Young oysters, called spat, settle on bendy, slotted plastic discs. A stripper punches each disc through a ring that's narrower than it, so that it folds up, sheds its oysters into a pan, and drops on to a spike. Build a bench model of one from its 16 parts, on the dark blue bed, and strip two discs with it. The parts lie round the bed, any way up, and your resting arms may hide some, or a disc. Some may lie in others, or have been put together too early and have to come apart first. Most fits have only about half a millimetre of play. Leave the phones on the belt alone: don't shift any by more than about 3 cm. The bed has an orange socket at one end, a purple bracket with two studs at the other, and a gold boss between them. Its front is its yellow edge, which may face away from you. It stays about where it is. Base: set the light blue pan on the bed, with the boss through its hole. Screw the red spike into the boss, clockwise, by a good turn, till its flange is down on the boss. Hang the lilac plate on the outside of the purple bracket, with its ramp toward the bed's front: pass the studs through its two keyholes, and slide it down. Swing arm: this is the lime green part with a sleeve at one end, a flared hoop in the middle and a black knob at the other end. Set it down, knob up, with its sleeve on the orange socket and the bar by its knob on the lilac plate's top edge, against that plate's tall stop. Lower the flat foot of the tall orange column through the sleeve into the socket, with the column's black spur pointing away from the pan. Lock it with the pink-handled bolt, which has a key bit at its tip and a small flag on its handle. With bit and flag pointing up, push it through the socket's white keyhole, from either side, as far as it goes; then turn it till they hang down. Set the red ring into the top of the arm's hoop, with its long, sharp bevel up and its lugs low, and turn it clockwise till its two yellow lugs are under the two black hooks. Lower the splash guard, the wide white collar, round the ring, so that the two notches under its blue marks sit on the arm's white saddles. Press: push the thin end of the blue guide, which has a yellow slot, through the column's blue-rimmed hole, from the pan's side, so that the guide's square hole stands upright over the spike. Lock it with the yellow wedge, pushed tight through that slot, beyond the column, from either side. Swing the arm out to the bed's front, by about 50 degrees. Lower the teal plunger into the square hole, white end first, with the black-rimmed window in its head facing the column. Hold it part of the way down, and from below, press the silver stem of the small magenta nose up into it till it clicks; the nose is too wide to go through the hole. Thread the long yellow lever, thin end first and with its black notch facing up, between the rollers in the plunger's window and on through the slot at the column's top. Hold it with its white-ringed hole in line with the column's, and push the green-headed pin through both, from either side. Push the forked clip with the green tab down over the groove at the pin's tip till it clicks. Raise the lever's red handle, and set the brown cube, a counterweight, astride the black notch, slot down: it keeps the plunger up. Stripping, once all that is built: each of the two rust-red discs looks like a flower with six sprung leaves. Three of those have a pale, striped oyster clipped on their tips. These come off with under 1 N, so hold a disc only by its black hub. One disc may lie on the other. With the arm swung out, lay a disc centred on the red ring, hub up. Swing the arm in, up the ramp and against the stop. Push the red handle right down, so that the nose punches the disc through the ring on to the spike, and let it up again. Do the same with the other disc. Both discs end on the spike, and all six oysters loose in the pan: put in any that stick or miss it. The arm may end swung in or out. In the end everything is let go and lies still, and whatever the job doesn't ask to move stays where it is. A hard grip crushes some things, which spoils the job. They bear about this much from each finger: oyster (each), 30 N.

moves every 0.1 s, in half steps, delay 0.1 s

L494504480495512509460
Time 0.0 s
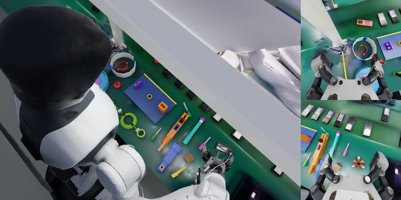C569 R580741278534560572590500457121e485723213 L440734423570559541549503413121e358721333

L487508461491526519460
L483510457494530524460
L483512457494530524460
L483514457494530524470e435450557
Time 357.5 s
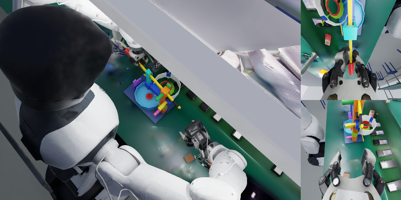C569 R541724299449553568580500560065e535625231 L489705370501600497428499431008e419606381

R522548444485506489500
R516530466490504493500
R513530466491504495500
R517544456488504492500
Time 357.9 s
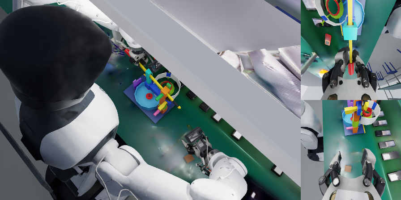C569 R544731291455561565582500557065e535625231 L489705370501600497428499431008e419606381

R518554446484506491500
R512534467490504493500
R512536470491504495500
R514548461487504493500
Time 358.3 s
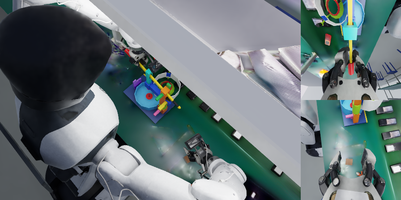C569 R547740283460569561583499555065e536627231 L489705370501600497428499431008e419606381

R515560451483506492500
R509536470491504495500
R508538474491504495500
R514554467487504491500
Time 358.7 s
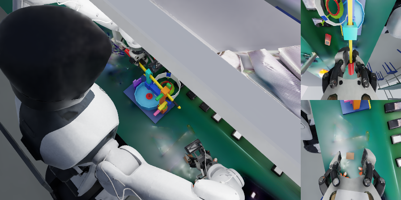C569 R550749276466576555585500553065e538630231 L489705370501600497428499431008e419606381

R512560464486504492500
R506540476490504496500
R504532484493504496500
R507534487493502496500
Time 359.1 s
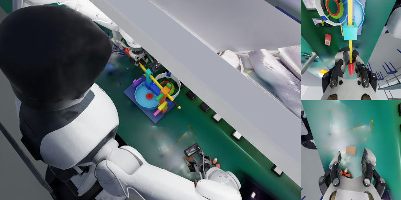C569 R552758271471582549586500550065e540633231 L489705370501600497428499431008e419606381

R504534487494502497500
R504528490494502497500
R501522490
R503516494497502497500
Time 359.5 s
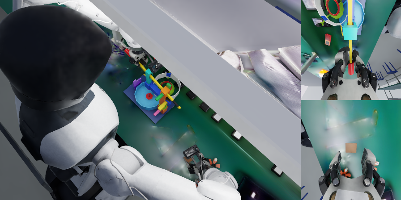C569 R553763269473584547587500550065e541636230 L489705370501600497428499431008e419606381

R501516493
R501514496499502499500
R501514493496502499500
R503512494
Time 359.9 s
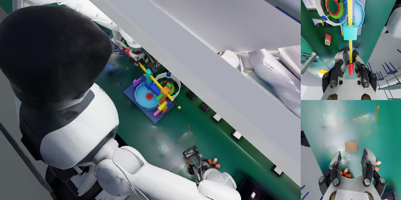C569 R553766267475586545588500548065e541638230 L489705370501600497428499431008e419606381

R500510497
R501508499
R501504499
hold
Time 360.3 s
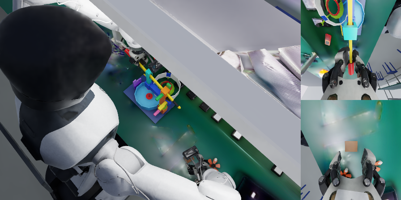C569 R553767267475586545588500548065e542639230 L489705370501600497428499431008e419606381

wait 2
R496512504
R489524512
R486526515
R489522512
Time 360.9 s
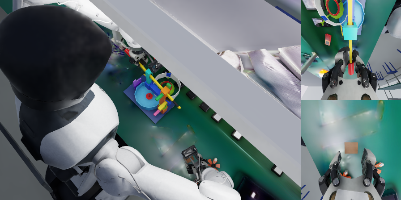C569 R552771269475586544587500548065e543641230 L489705370501600497428499431008e419606381

R493514507
R497512506
R499512507
R497512506
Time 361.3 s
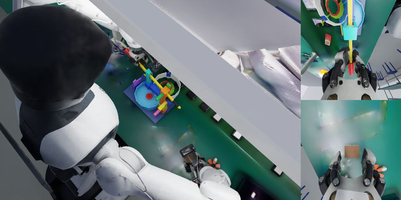C569 R551774270475586544587500548065e543644229 L489705370501600497428499431008e419606381

R497510506
R497510506
R497510506
R497508506
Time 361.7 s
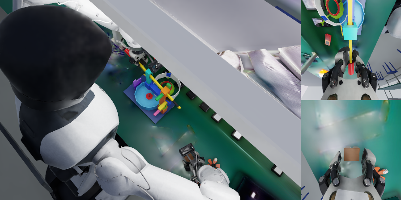C569 R550776271475586544587500548065e544646229 L489705370501600497428499431008e419606381

R500504503
R500502500
hold
hold
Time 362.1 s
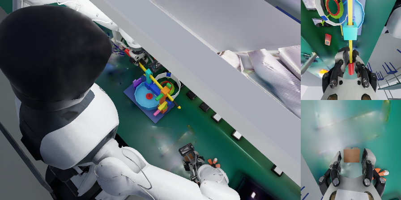C569 R550776271475586544588500548065e544646229 L489705370501600497428499431008e419606381

hold
R500500500500502500460
R500500500500502500460
R500500500500500500460
R500500500500500500460
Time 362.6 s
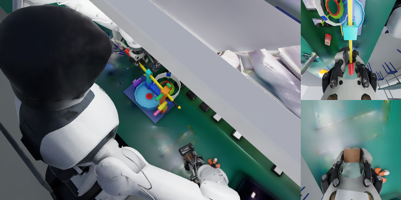C569 R550776271476586545588500548046e544646229 L489705370501600497428499431008e419606381

R500500500500500500460
R500500500500500500460
R500488500
R500478500
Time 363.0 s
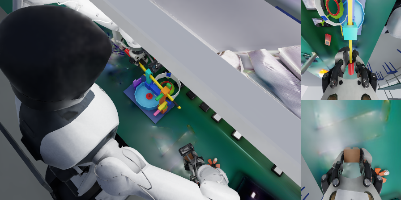C569 R550776271476586544588500548046e544645230 L489705370501600497428499431008e419606381

R502458504
R503444506
R503460506
R504484504
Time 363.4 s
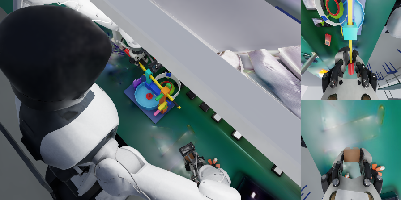C569 R550768271476586544588500548046e542639230 L489705370501600497428499431008e419606381

hold
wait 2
R519462529504496501490
R539426555506492503490
R551408578508490500490
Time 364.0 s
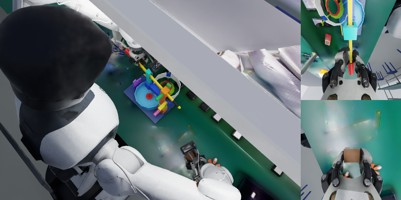C569 R553761276472585545587502550046e541635233 L489705370501600497428499431008e419606381

R544408579508490500490
R531410581509490503490
R527412585509490503490
R516414589509490503490
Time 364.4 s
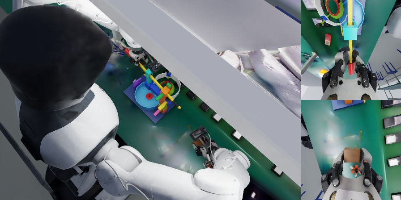C569 R559743292466582547583502556046e539627239 L489705370501600497428499431008e419606381

R506414590507490501490
R493416592509490503490
R485418592509490503490
R469424589507490504490e476462552
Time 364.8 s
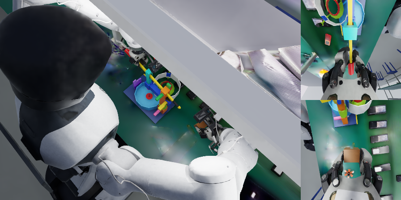C569 R557727309461578549579502561046e536621246 L489705370501600497428499431008e419606381

R456426588507490504490e471458558
R447444565506490503490
R443460546506492503490
R447468536504494504490
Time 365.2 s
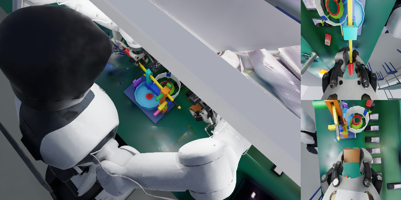C569 R547715323456575550576501565046e531614254 L489705370501600497428499431008e419606381

R463474528504494501490e475476526
R464482513e474476522
R463492501501498501490
R465492500
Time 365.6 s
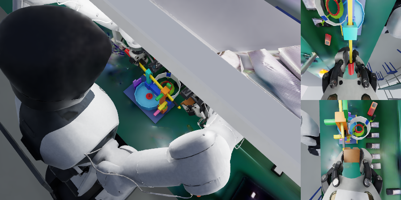C569 R539712326453573550574501568046e526610257 L489705370501600497428499431008e419606381

R472492504501498501490
R477494504
R483494503503498500490e485488516
R486494503e484490518
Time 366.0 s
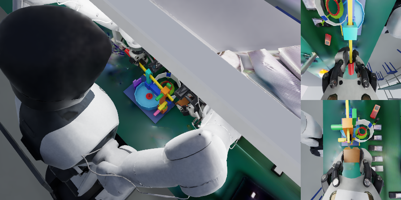C569 R534711326452572550573501569046e524608257 L489705370501600497428499431008e419606381

R489498500
R489496500501498501490
R489496500
R486496503e489492512
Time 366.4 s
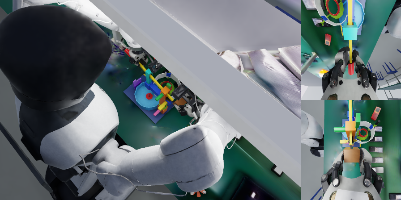C569 R532710326451572549572501569046e522607259 L489705370501600497428499431008e419606381

R490496505e488492516
hold
hold
hold
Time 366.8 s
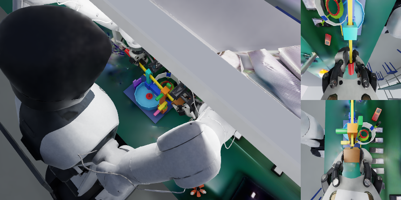C569 R530710326451572549572501570046e521606260 L489705370501600497428499431008e419606381

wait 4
R501502501
R501506501
R500514503
R497518503
R494520503
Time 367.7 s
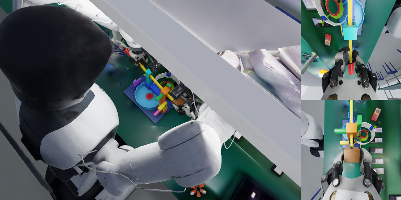C569 R531712327451571550572501569046e522607261 L489705370501600497428499431008e419606381

R494520503
R493518502e503506520
R496516502e502506521
R496514499
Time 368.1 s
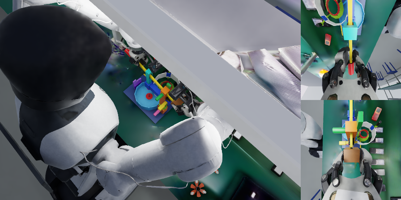C569 R530715328451571550572501570046e523608264 L489705370501600497428499431008e419606381

R497514500
R497514500
R497514500
R497508500
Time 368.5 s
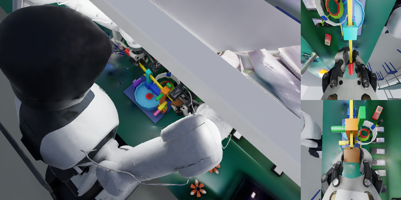C569 R530717328451571550572501569046e523609265 L489705370501600497428499431008e419606381

R497504500
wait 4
R499506501
R499512501
R499510501
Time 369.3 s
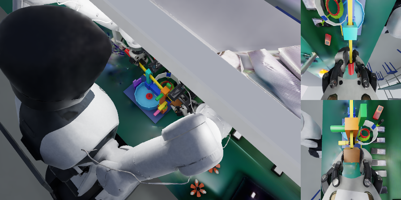C569 R529719328451571550572501570046e524610266 L489705370501600497428499431008e419606381

R499510501
R499510501
R499510501
R499504501
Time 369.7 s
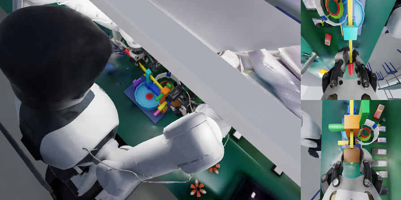C569 R529721328451571550572501570046e525610267 L489705370501600497428499431008e419606381

hold
hold
hold
R500500500501500501516
R500500500501500501516
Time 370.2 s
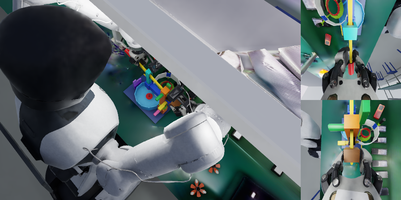C569 R529721328451571550572501569046e525611267 L489705370501600497428499431008e419606381

R500500500500498500514
hold
hold
hold
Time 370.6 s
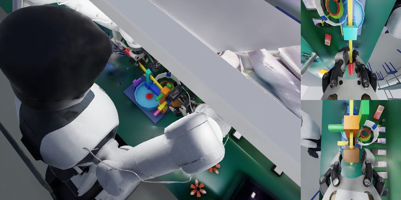C569 R529721328450571550571501570060e525610266 L489705370501600497428499431008e419606381

hold
R510488490
R518476481
R526468481 L500500500500498500517
R526468481 L500500500500500500517
R536486465498490496474 L499472501500500500513
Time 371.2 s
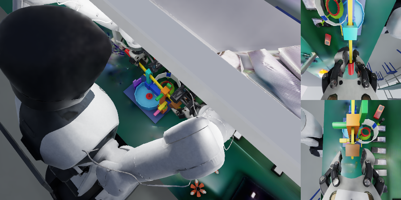C569 R532716324450571549571502570060e525610263 L489705370501600498428499430021e419605381

R545504452494480492474 L499446501
R538508462494484492483 L506448503
R533510468496484493500 L496452516497496492500
R531514464496482493500e510512512 L484446529493490488500
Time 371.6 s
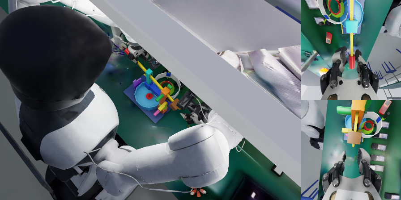C569 R539717315448576538560501580036e527611261 L488696371502600497429499430024e414603381

R533516462496482493500e509512517 L480438539490488485500
R525512471494488495500 L485458527494492489500
R527514471496486493500 L481462526494492489500
R534520461495480490500 L473454532491490486500
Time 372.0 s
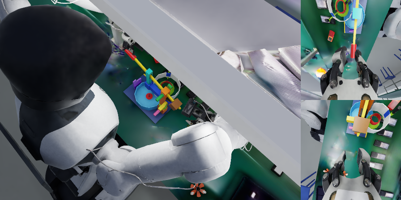C569 R545720309447580529550501587036e529614262 L485686378511599492434502425024e401603384

R535522459495480490500 L474450536491488483500
R538526456495478490500 L467472532491488483500
R541530451497476489500 L456492530490488485500e415538533
R533524462497482492500 L463500522493490490500e432538529
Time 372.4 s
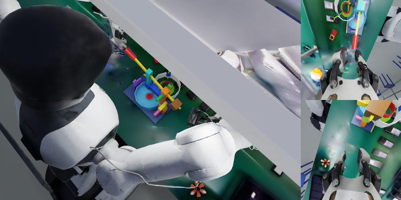C569 R553725299450585518534501594036e532617263 L478680385523596487441504420024e386606388

R529522467497484492500 L462518514494494492500
R533526462498480490500 L455536513494494489500
R531528458498480490500 L449544513493492490500
R533530456498480490500 L459552511493492490518
